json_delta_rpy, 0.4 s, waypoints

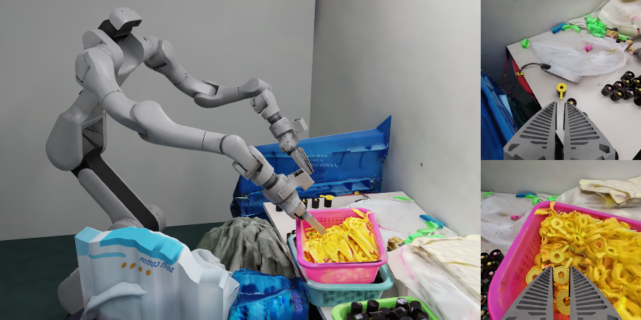R 798 -184 128, 62 31 -72, 51 -86 6, 29. L 646 283 139, 60 -4 -80, -8 -100 0, 14. Camera 1068 -1665 907, -32 88 -34, 94 34 0

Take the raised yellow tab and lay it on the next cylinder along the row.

{"right": {"grip": 0.16}, "left": {"position": {"x": 1.8, "y": 0.3, "z": 2.7}, "rotation": {"roll": -0.2, "pitch": -0.2, "yaw": 0.2}, "grip": 0.12}}
